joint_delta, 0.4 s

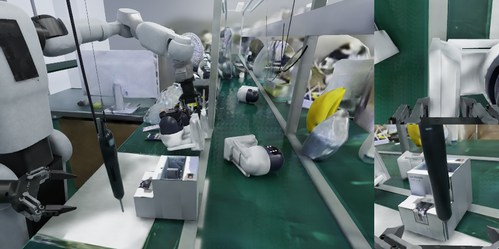R joints -130 60 35 137 20 -4 -17, 270 -114 165, 75 56 -34, 55 -82 -14, 102. L joints 137 25 -86 -101 -7 39 66, 490 383 179, 19 14 -97, -98 -3 -20, 38. Camera 610 -473 517, -16 91 -39, 98 18 0

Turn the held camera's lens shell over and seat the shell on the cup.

R728409357486538315390500 L492531500370513528493462
